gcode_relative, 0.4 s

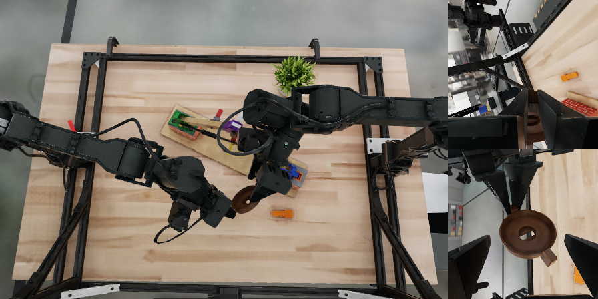R -102 -50 279, -68 42 -60, 66 -1 -75, 79. L -158 2 256, -43 -74 -52, 36 39 -85, 10. Camera -170 12 913, 23 1 -97, 2 -100 0

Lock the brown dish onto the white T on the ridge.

T1 G91 G1 X-12.6 Y6.2 Z-11.5 A-0.6 B0.4 C-0.5 S79.8
T2 G91 G1 X0.0 Y0.0 Z0.0 A0.0 B0.0 C0.0 S0.0
